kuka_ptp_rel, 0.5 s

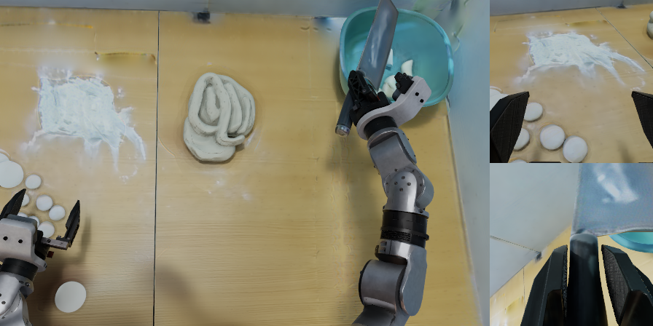R joints -63 -50 18 53 97 32 -9, 479 -279 171, 91 6 -41, -25 -71 -65, 24. L joints 2 12 27 -24 -5 32 -38, 297 221 79, 92 -22 -32, -23 -97 1, 82. Camera 168 24 839, 24 -15 -96, -4 -99 15

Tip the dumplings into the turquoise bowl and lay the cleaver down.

R: PTP_REL {A1 9.98, A2 -5.87, A3 -0.30, A4 -27.99, A5 2.28, A6 0.46, A7 -21.14}
R: GRIP(0.0)
